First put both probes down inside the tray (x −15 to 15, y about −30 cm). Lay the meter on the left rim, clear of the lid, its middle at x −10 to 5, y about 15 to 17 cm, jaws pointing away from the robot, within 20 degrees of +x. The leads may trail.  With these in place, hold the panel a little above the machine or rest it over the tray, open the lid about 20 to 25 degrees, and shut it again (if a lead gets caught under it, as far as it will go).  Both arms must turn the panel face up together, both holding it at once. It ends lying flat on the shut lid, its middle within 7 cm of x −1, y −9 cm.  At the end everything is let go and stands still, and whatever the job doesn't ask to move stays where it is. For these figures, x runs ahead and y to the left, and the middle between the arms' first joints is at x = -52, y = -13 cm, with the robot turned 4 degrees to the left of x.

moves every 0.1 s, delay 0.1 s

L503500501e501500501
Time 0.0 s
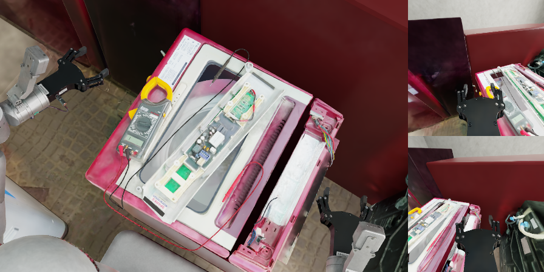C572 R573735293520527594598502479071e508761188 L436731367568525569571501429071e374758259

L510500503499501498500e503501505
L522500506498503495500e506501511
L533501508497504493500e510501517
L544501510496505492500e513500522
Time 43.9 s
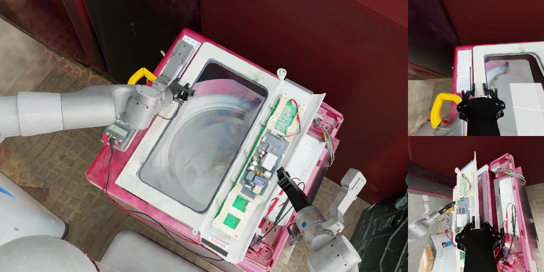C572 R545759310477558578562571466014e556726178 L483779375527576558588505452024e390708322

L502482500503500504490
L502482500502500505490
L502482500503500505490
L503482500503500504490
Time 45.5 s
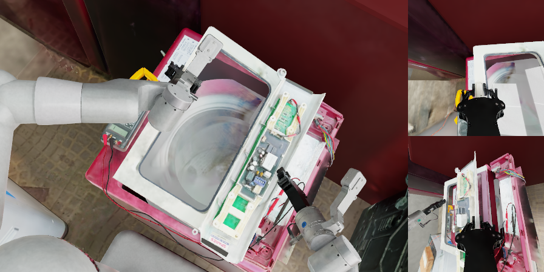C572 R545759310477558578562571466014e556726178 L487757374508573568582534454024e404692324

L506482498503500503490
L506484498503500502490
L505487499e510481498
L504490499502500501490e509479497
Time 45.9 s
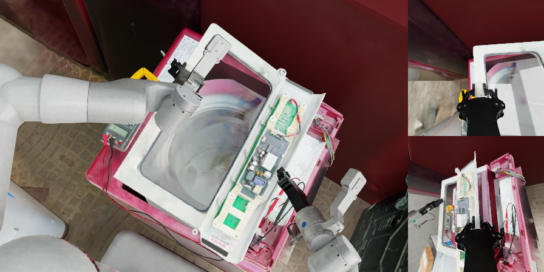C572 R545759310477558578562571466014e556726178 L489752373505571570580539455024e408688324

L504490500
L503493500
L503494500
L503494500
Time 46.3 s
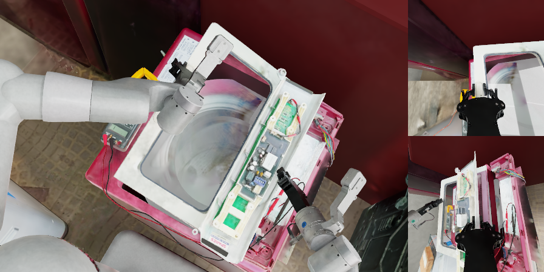C572 R545759310477558578562571466014e556726178 L489751373504570571580540455024e410683323

L502494500
L502494500
L503494500
L503494500
L502494500
L502494500
L503494500
L503494500
L503494500
L502495500
L501497501500500498490
L500502502499500497490
L498506502498500495490e493495501
L496512503498500494490e489498501
L496514504497500493490
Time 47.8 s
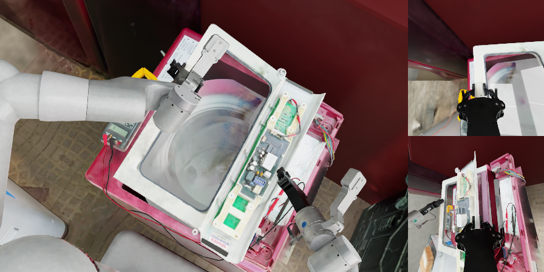C572 R545759310477558578562571466014e556726178 L488753373506572570581537455024e409683324

L495518504496500492490
L495520504496500492490
L495520503497500492490
L496520503497499492490
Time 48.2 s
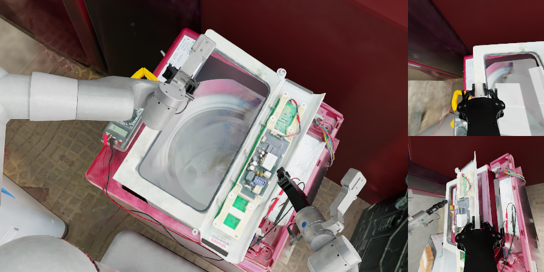C572 R545759310477558578562571466014e556726178 L486762374514575565584525453024e402687324

L496521503496499492490
L497522502496500492490
L497521502497500493490
L498518502497500494490
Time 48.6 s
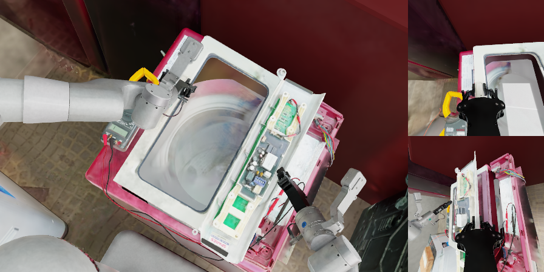C572 R545759310477558578562571466014e556726178 L484772375522576561587514452024e397691324

L499512501498500495490
L499510501498500496490
L500509501498499496490
L500508501499499497490
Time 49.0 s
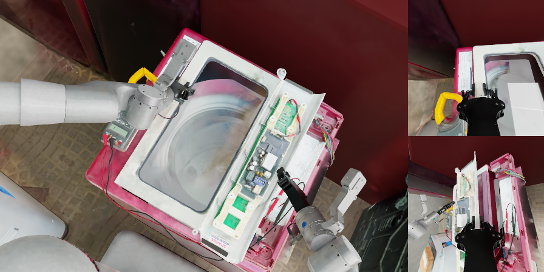C572 R545759310477558578562571466014e556726178 L483778375526577559587507452024e394695324

L500506501499500497490
L500503501
L500502501
L500504501499500498490
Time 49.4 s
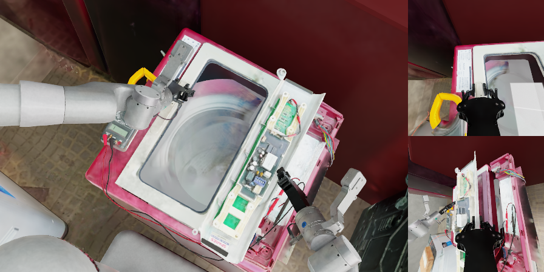C572 R545759310477558578562571466014e556726178 L483780375529577557588503452024e393696324

L500505501
L500503501
L500502501500499499490
hold
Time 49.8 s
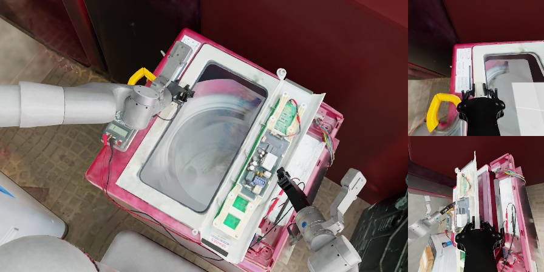C572 R545759310477558578562571466014e556726178 L483782375530577557588501452024e393697324

hold
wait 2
L500500501500500499519
L500500501500500499519
L500499501500500499517
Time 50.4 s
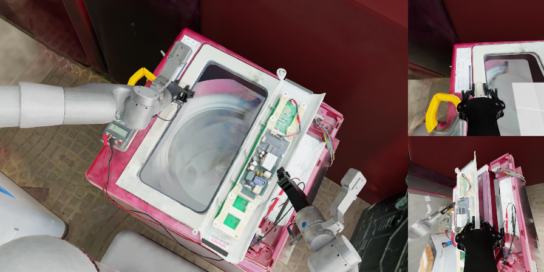C572 R545759310477558578562571466014e556726178 L483782375530577557588501452031e393697324

L501500500500500500505
hold
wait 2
L500496499
L499492498
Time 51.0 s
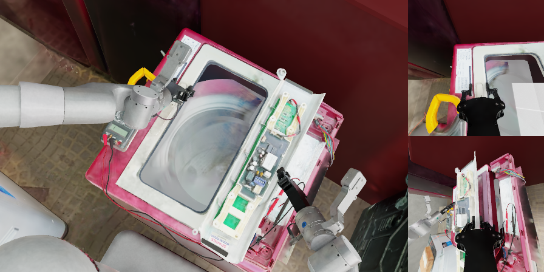C572 R545759310477558578562571466014e556726178 L483782376530577557588501452041e393697324

L499482497
L499472498
L502467494499501496500
L504468489497502494500
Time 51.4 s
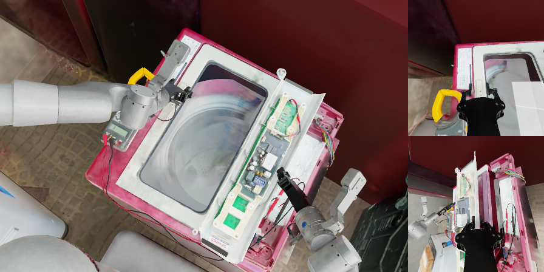C572 R545759310477558578562571466014e556726178 L482777372530578555588500452041e390694324

R499499499 L506473482494504491500
R498499497501498499490 L509478476492506489500
R497497494502495499490 L508483474490506488500
R497497491502494498490 L509484472490506487500e475507493
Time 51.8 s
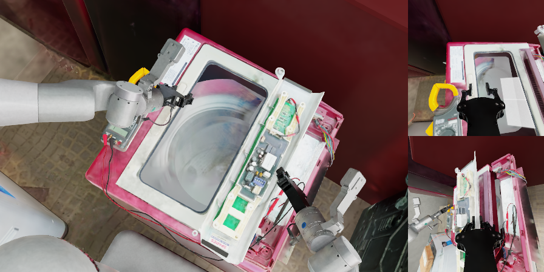C572 R544758310475557579563571469014e556725178 L484769363543579543583484447041e381692322

R498497489502493497490 L508485472490506487500e476509492
R496496487502491497490 L508488470489507487500
R495495487503490497490 L509487470489507487500
R497495487503490497490 L508487471489506488500
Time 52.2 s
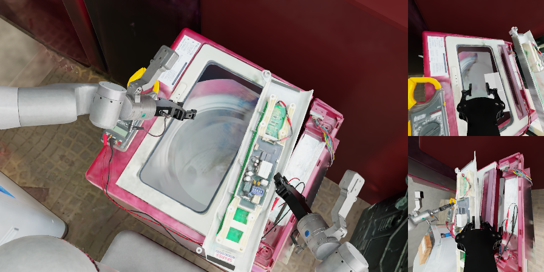C572 R542756306468554578569570480014e557721175 L488765349561575525572460443041e373694319

R497497486502491498490 L508487471489506488500
R497497487502491497490 L508487471489506488500e486512492
R497496487503490497490 L508488471489506488500e488513493
R497495487503491497490 L509488470488506487500
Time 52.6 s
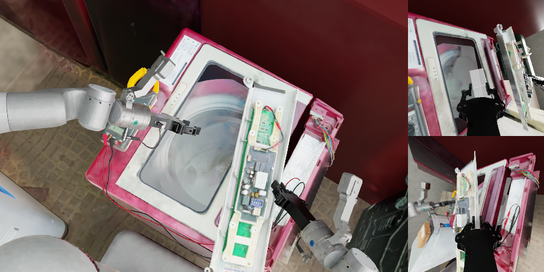C572 R540753301458552575574567494014e558717172 L492761336575566505558439445041e367697316

R497496487502491497490 L508489470488507487500
R496497486502490497490 L507489471489507488500
R497496489502492498490 L507490472490506488500
R499497490502494498490 L508489472489506488500
